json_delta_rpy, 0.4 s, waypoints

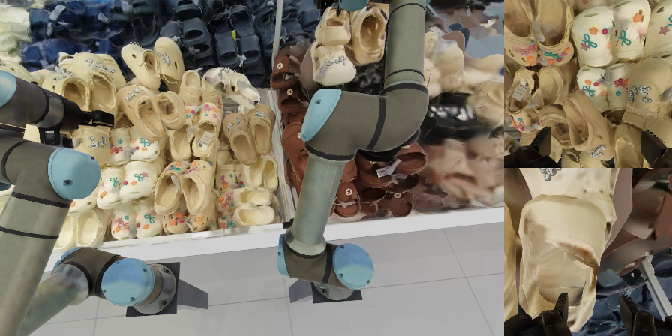R 832 -366 1353, 47 0 -88, 1 100 0, 54. L 369 369 1343, 48 1 -87, 1 100 1, 88. Camera -106 -26 1891, 50 -3 -87, -6 -100 -1

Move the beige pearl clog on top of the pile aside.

{"right": {"position": {"x": 32.2, "y": -8.1, "z": -58.1}, "rotation": {"roll": -0.2, "pitch": -0.5, "yaw": -0.3}, "grip": 0.61}}
